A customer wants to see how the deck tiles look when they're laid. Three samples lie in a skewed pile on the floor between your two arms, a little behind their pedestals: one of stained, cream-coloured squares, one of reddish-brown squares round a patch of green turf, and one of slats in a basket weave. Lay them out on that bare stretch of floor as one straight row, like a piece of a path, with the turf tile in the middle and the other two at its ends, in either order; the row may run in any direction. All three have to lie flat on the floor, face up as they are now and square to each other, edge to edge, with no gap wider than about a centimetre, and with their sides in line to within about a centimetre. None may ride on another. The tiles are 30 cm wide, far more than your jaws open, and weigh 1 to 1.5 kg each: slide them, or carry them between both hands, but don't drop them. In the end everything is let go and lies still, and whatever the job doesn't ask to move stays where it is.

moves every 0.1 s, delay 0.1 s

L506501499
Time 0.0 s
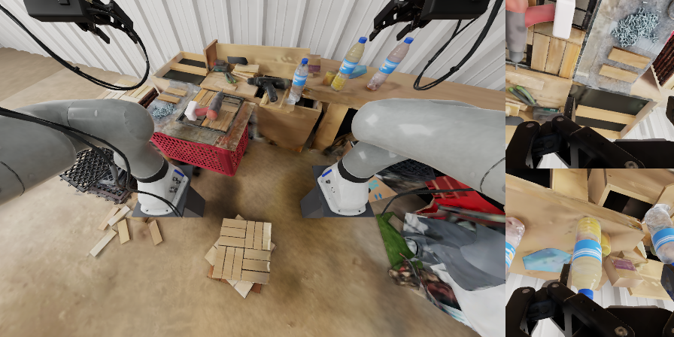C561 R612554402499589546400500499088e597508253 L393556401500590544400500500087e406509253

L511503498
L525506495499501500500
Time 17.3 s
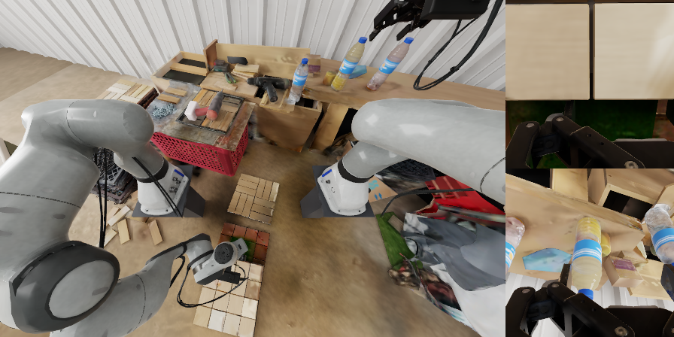C561 R612554402499589546400500499088e597508253 L473740232498600493402500521087e414580235

L500501468
L500501469e489508501
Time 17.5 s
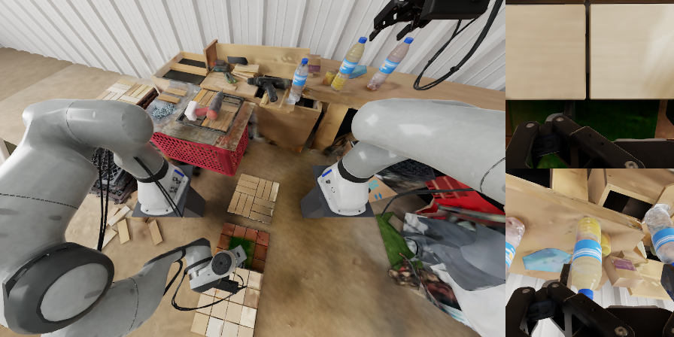C561 R612554402499589546400500499088e597508253 L473740225498600493402500522087e412581235

L497502468501501500500e485510502
L495502468
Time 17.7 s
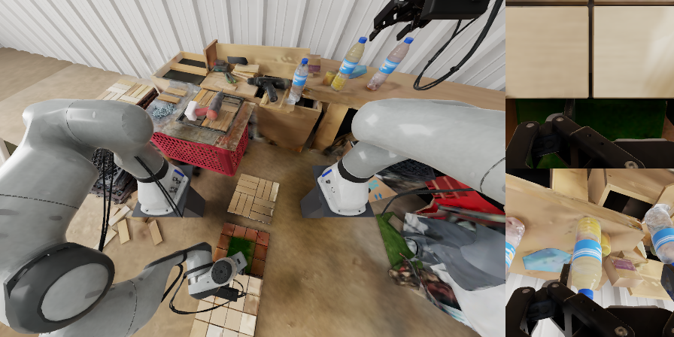C561 R612554402499589546400500499088e597508253 L473740219498600493403500523087e410582235

L494501469
L498500476
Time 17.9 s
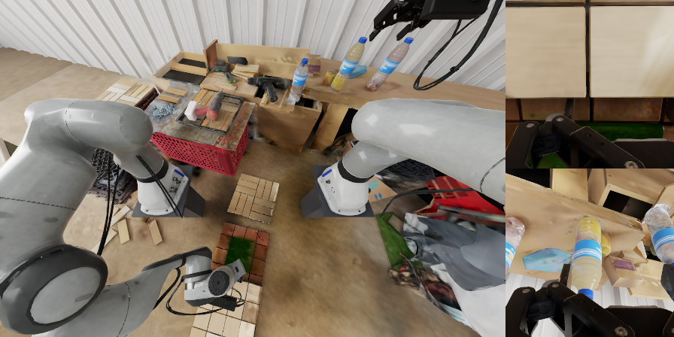C561 R612554402499589546400500499088e597508253 L471740212498600493403499523087e408584235

L499501481
L498502487
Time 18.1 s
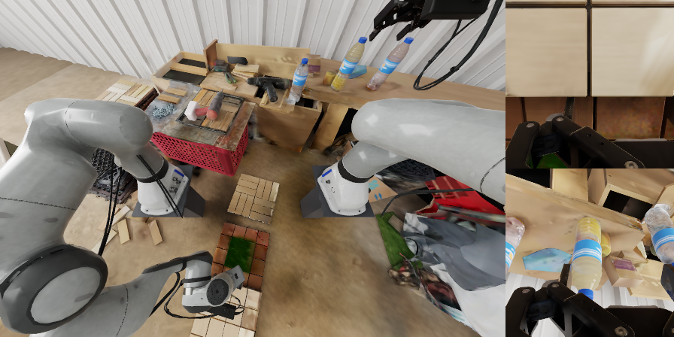C561 R612554402499589546400500499088e597508253 L471740208498600493403499523087e408584235

L498502488501501499500
L498501492
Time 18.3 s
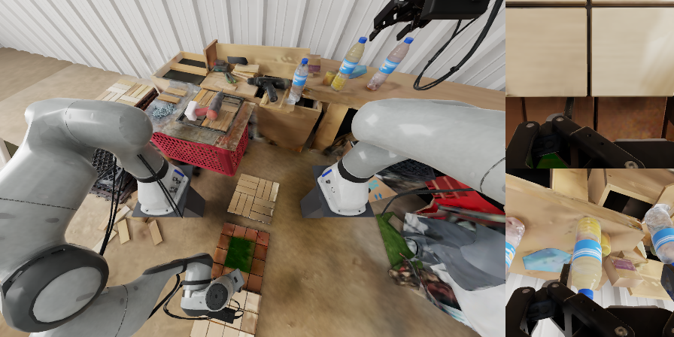C561 R612554402499589546400500499088e597508253 L470740206498600493403499523087e408585235

L499501493
L499501494
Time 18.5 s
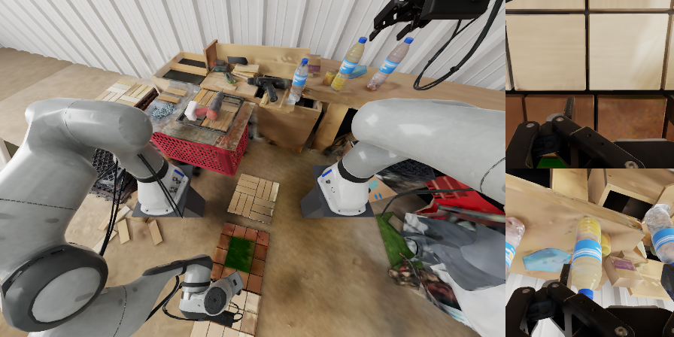C561 R612554402499589546400500499088e597508253 L470740203498600493403500524087e407585235

L500501495
L499501495
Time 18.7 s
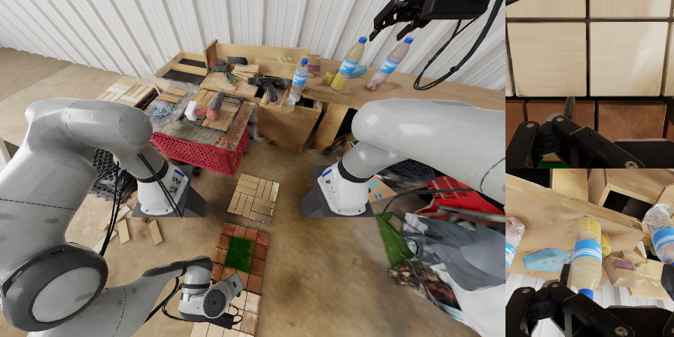C561 R612554402499589546400500499088e597508253 L469740201498600493403500524087e407586236

L499501496
hold
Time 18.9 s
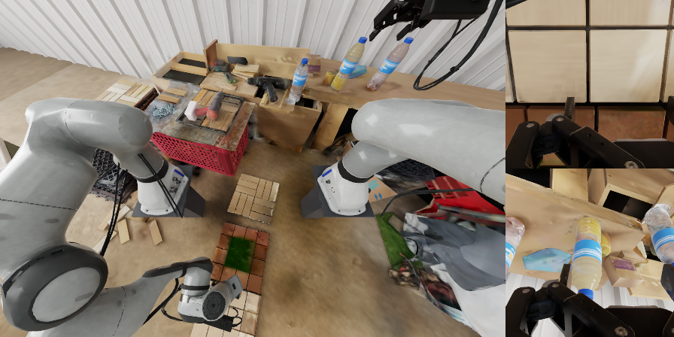C561 R612554402499589546400500499088e597508253 L469740200498600493403500524087e407586236

hold
L501501503
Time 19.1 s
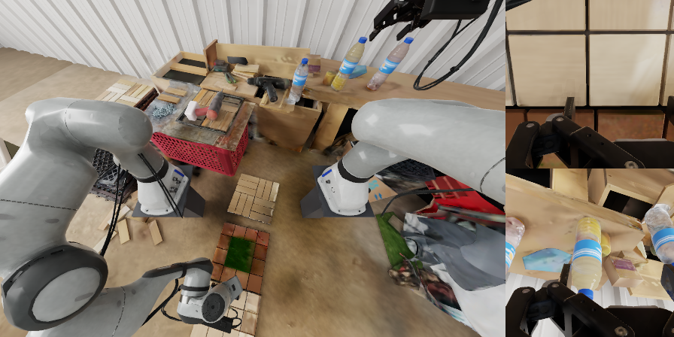C561 R612554402499589546400500499088e597508253 L469740200498600493403500524087e406586236

L501501502
hold
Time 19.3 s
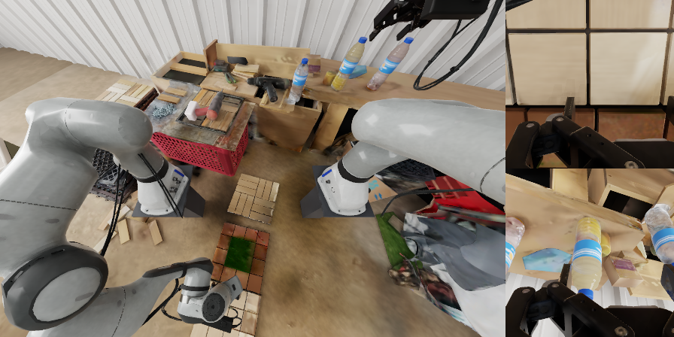C561 R612554402499589546400500499088e597508253 L469740200498600494403500524087e406586236

hold
hold
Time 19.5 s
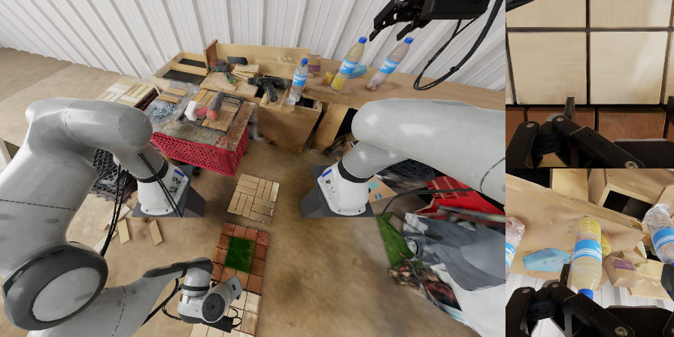C561 R612554402499589546400500499088e597508253 L469740200498600494403500524087e406586236

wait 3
R497505502 L500495501500498500500
R494510503499501500500 L499491502500496500500
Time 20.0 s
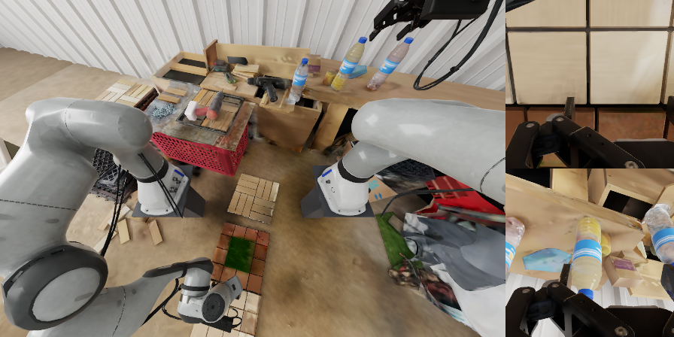C561 R612554402499589546400500499088e597508253 L469740200498600494403500523087e406586236

R487522508498502500500 L497482505500493500500
R482530512497502500500 L495477507500491500500
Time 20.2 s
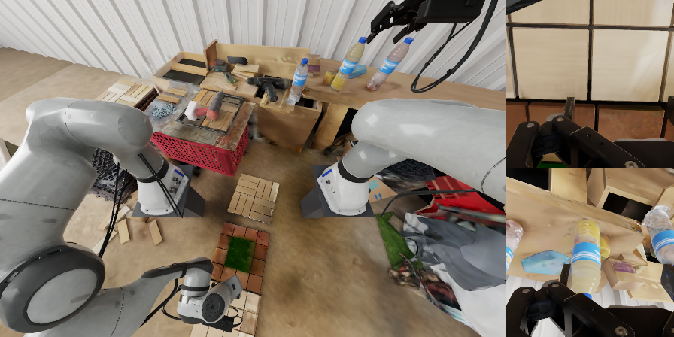C561 R610558402500589545400500500088e597507254 L469737201499600494402500518087e405583235

R475543516496502501500 L493476511500490500500
R471550518495503501500 L493478512500490500500
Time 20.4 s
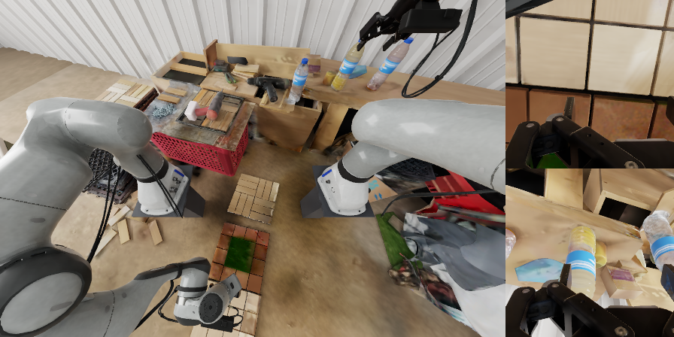C561 R605567405500591542400499501088e598502259 L468732202499600494401500511087e404578234

R466557519495504501500 L492482514500490500500
R464559520495504501500 L492484514500490500500e484484499
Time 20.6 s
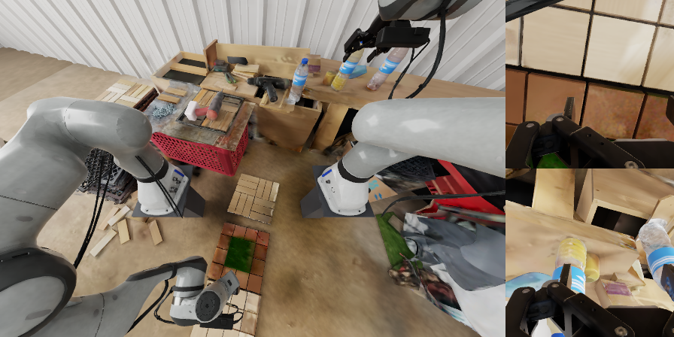C561 R600575408500592539400499503088e598497265 L467729204499600494400499505087e403575233

R463561517494504501500 L491489514500486500500e483490500
R463562516494504501500 L491492514500483500500
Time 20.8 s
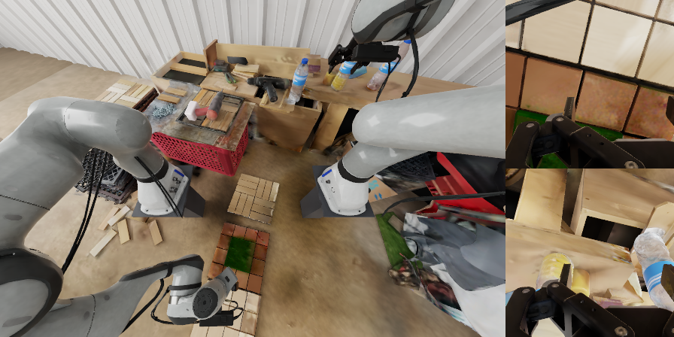C561 R591591411500594533400498507088e597489280 L466726208500600494400499493087e399572233

R463561512494504501500 L490494516501481500500
R463561510494503501500 L491494518500480500500
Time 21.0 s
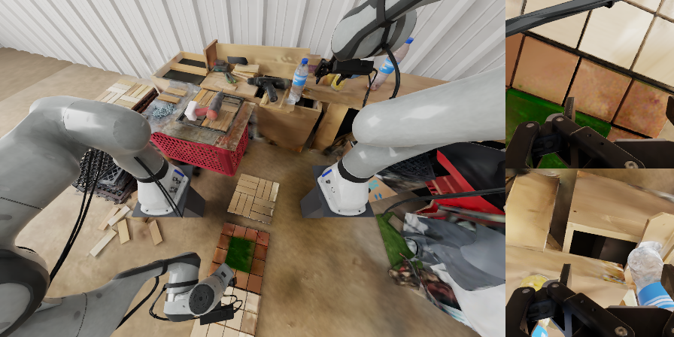C561 R583604414501596529400498510088e595484296 L464725211501600494402499479087e397570233

R463561505495503501500 L488496521500480500500e487493501
R463562502496504500500 L486497523500480500500e482496502
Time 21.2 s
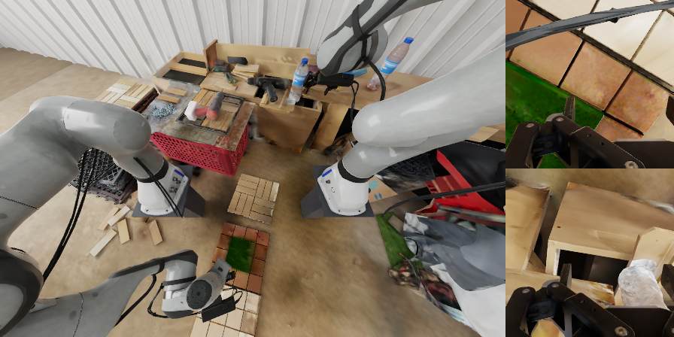C561 R576617414500597525401498512088e593482312 L462724215501600494407499465087e396569233

R463563495496503500500 L485497525501480500500
R463561492496503501500 L485496525501480500500
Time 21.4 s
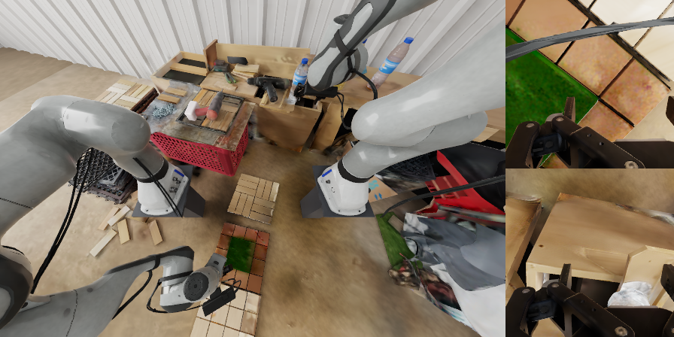C561 R568630413501598521401498514088e593483327 L459724220502600495413499451087e393568234

R463562488496503501500e514528587 L486496525500480500500
R454573480495503501500e499539591 L486496526500479500500e486494503
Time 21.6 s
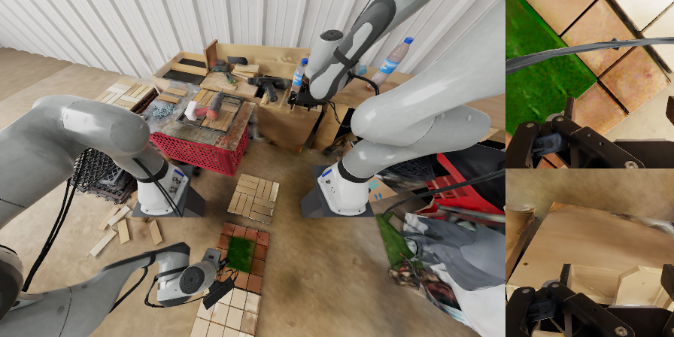C561 R564637412501598520401498516088e594486339 L456723225502600496421499438087e391566234

R450583471494504501500e481549591 L485497526500480500500e480498504
R452588467494504500500e465557585 L484497526501480500500
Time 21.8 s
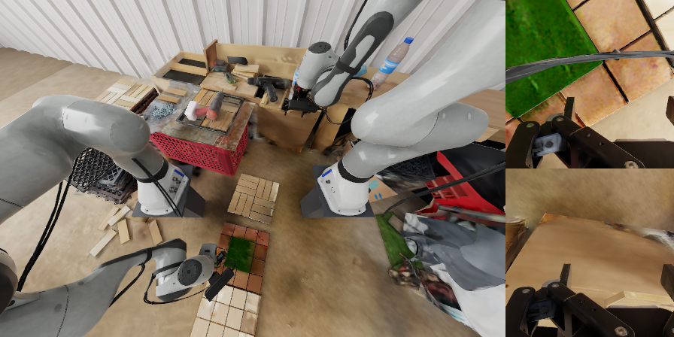C561 R556648408500599516402497517088e594491352 L454723230503600496432499427087e389565234

R454587463495504500500e453562572 L484497525501480500500
R455583461495503500500e448564559 L486496525500480501500e491494502
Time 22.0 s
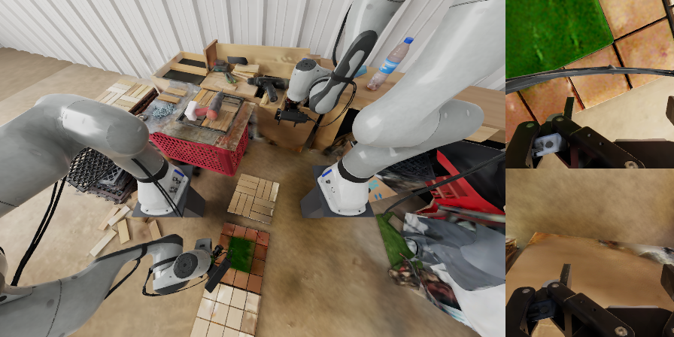C561 R550658404500599513402498519088e590498362 L451723234503600497440500420087e386565235

R457577461495503500500e450564546 L488496523500481501500e488496503
R459570464496503501500e457562535 L486497523501483500500
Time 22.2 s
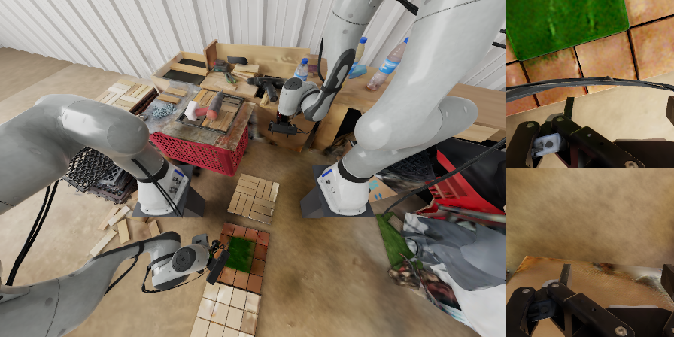C561 R539678392501600508402499522088e578513374 L448722240503600498456499410087e385564235

R464556470497503501500 L487498518501486499500
R467550470497503501500 L490498515500488500500
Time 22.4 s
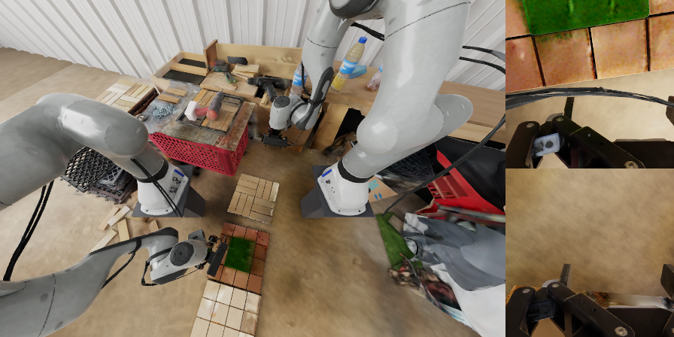C561 R533688387501600506403499524088e572523379 L446722243503600499464500407087e383564236

R469550467496503500500 L494497512500491501500e489500504
R468549468497502501500 L495498509500493500500e483503506
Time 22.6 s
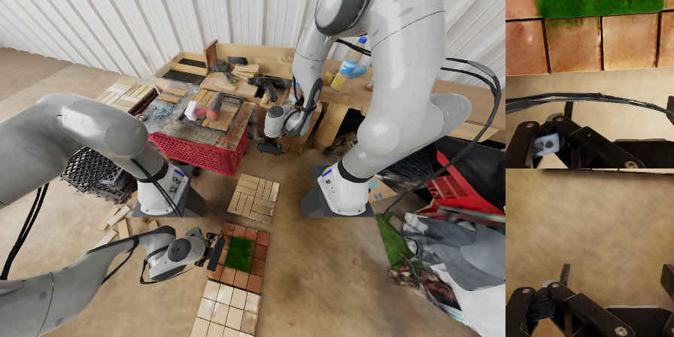C561 R527698380500600503403500526088e567532382 L445722246503600499472500404087e382563236

R473541474497502501500 L495499505
R477536477497502501500e493541506 L496500503
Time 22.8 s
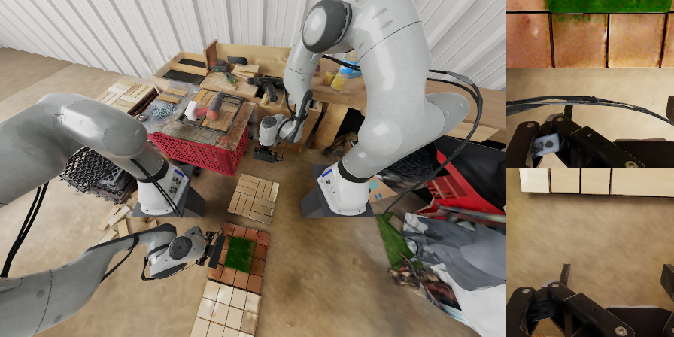C561 R520709372500600500404500527088e562544384 L443721247504600499476500403087e379564237

R482528483e499533506
R485523485498501501500 L502499501e491505504
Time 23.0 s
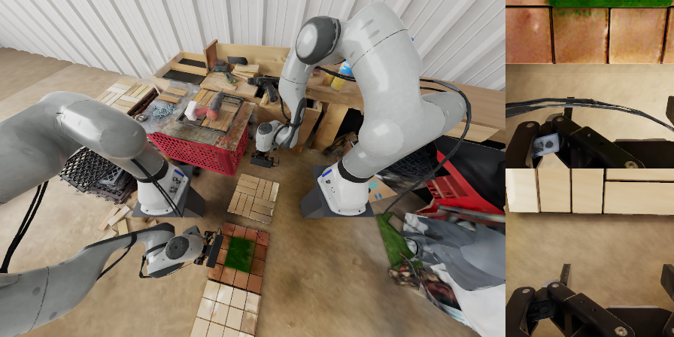C561 R517714369500600498404500528088e560550384 L443721247504600499476500403087e377564238

R490515491 Le484506507
R493510494 L497499501
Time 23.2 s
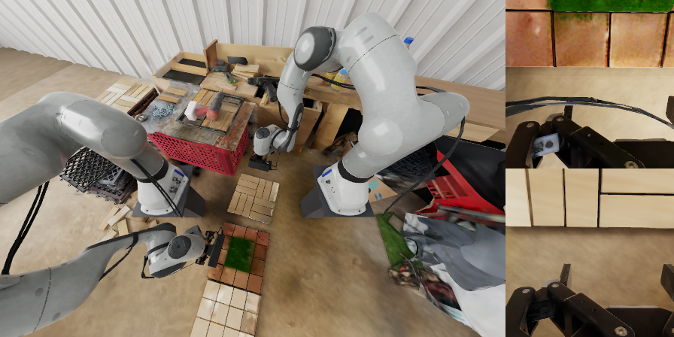C561 R514719366499600497404500529088e560556385 L444721247503600499476500403087e376565238

R496504497 L498500502
R498501498 L502500499
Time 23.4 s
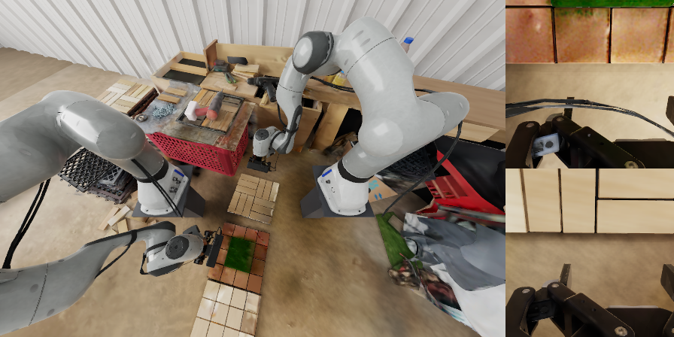C561 R513720365499600497404500529088e560557385 L443721248504600500476501403087e374566239

L503500499
hold
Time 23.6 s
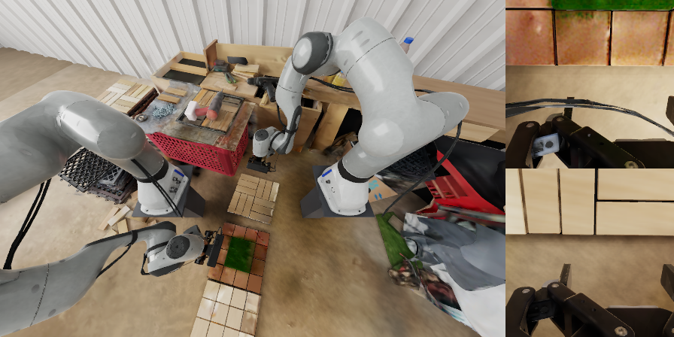C561 R513720365499600497404500529088e559557385 L444721247504600499477500403087e375566239

L498500500
L499500501
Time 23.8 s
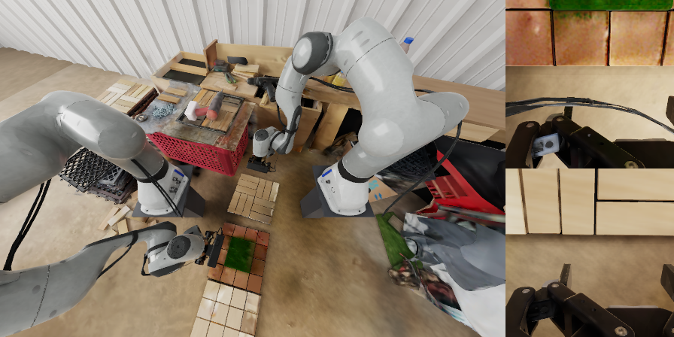C561 R513720365499600497404500529088e559557385 L444721247503600499476500403087e375566239

hold
hold
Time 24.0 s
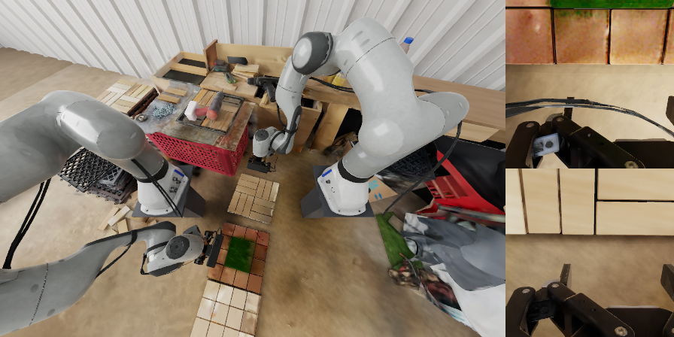C561 R513720365499600497404500529088e559557385 L444721248504600499476500403087e374566239

hold
hold
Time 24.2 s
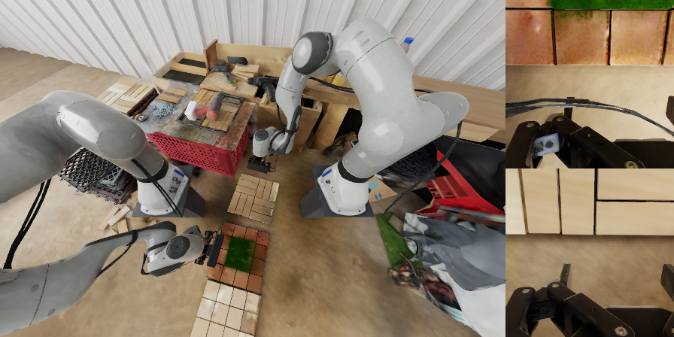C561 R513720365499600497404500529088e559557385 L444721247504600499476500403087e374566239

hold
L499506500
L498513500
L498524501
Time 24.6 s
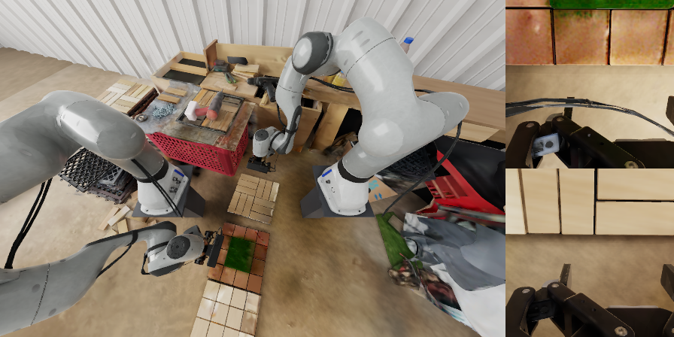C561 R513720365499600497404500529088e560557385 L443723247503600499476500403087e374568239

L498530501
L499530500
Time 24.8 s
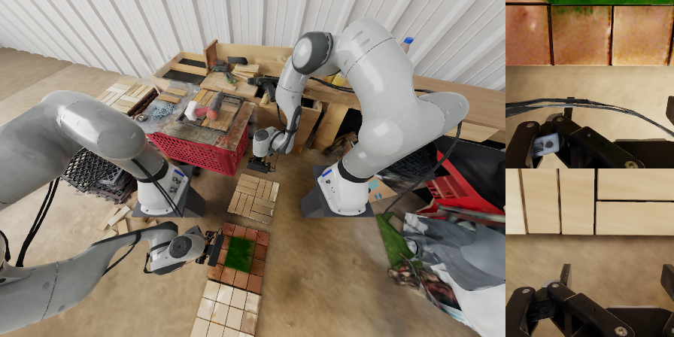C561 R513720365499600497404500529088e560557385 L443727248503600499476500403087e374572240

L500527499
L500525499
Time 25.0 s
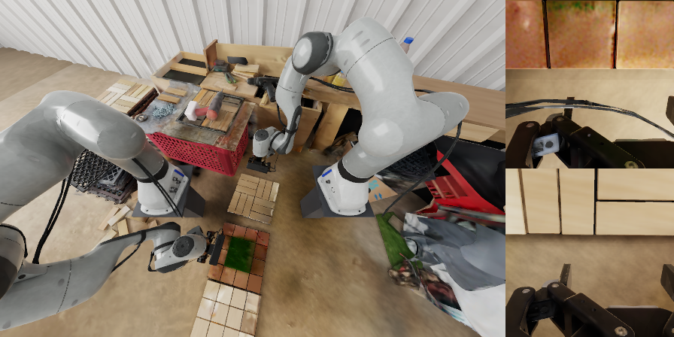C561 R513720365499600497404500529088e560557385 L442733248503600499476500403087e375577240

L500526499
L501526500
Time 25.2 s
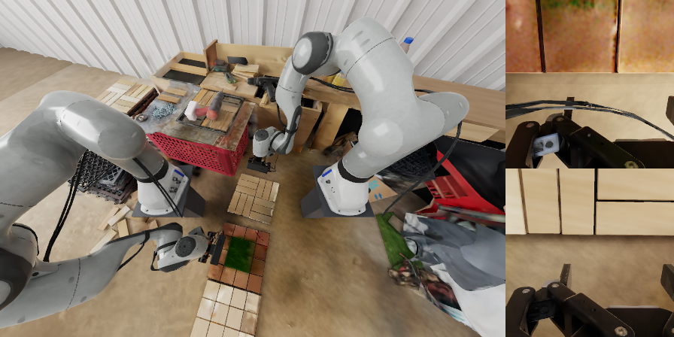C561 R513720365499600497404500529088e560557385 L442740248503600499476500403087e376583241

L501524499
L504516498e514511498
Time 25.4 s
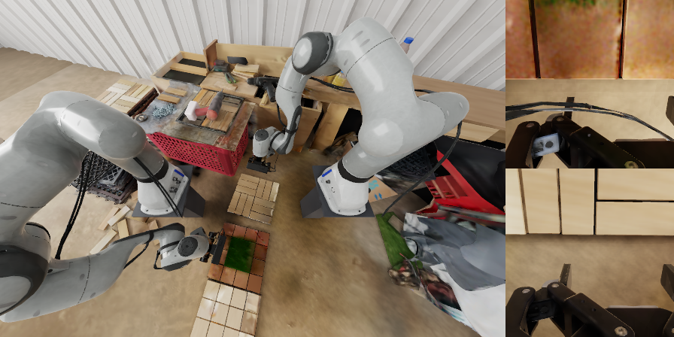C561 R513720365499600497404500529088e560557385 L443745248503600499476500403087e377587242

L506509497e515505496
L509502497
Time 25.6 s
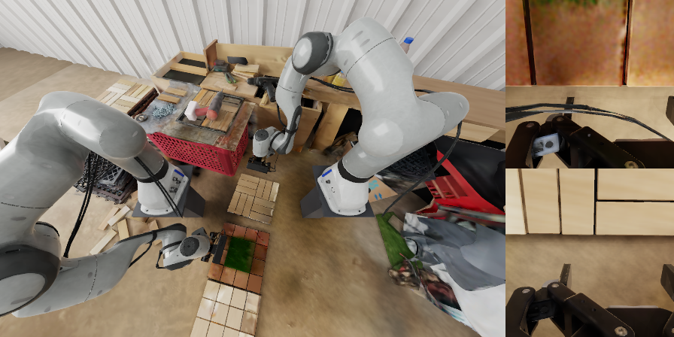C561 R513720365499600497404500529088e560557385 L444747247504600499476500403087e379589242

L509500498
L507499498
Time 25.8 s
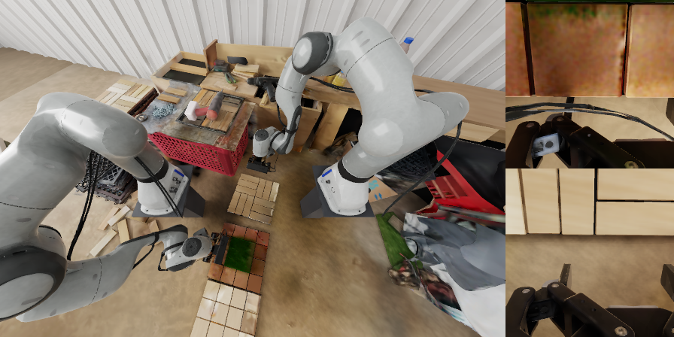C561 R513720365499600497404500529088e560557385 L445747247503600499476500403087e381589241

L508500497
L507500498
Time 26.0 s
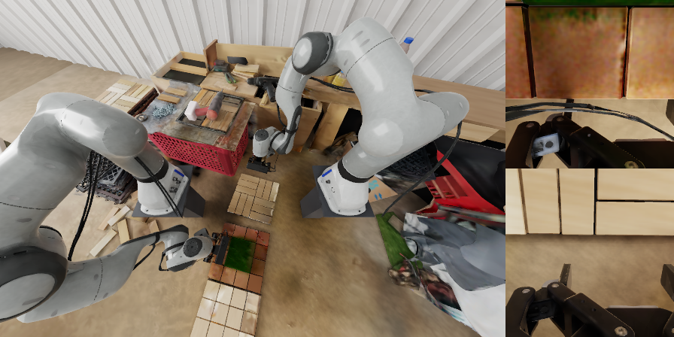C561 R513720365499600497404500529088e560557385 L446747247503600499476500403087e382589241

L504500499e507499497
Le505498498
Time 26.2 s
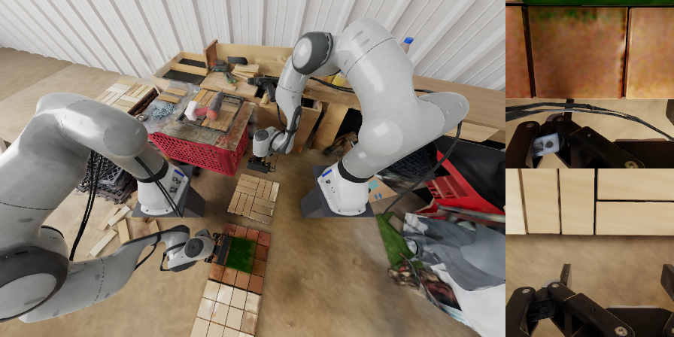C561 R513720365499600497404500529088e560557385 L447747247503600499476500403087e383589240

hold
hold
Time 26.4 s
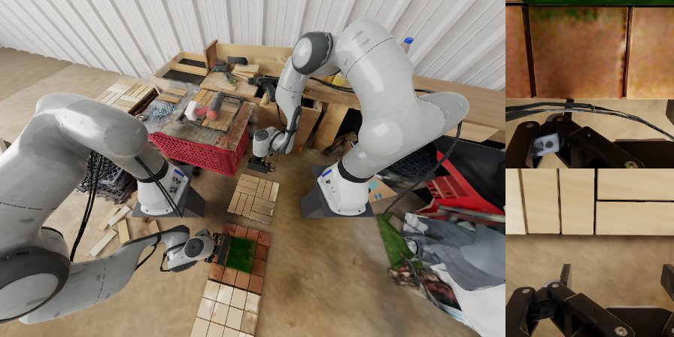C561 R513720365499600497404500529088e560557385 L447747247503600499476500403087e383589240

hold
hold
